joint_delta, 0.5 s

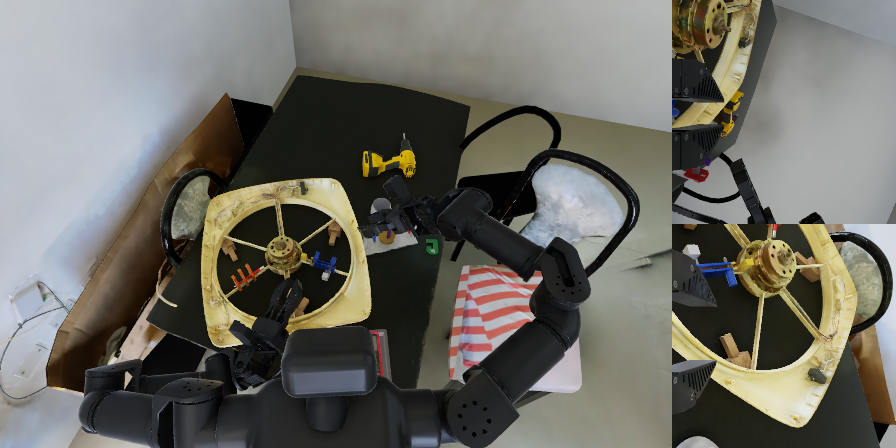R joints -106 -59 103 -100 -96 40 15, 561 -125 212, 35 62 -70, 78 -61 -14, 53. L joints -37 70 -96 -135 39 -40 51, 375 95 208, 91 -41 3, -39 -85 34, 22. Camera -105 -22 1185, 57 -1 -82, -4 -100 -2

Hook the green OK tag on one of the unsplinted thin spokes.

R473467484549455605454499 L500500500500500500500499
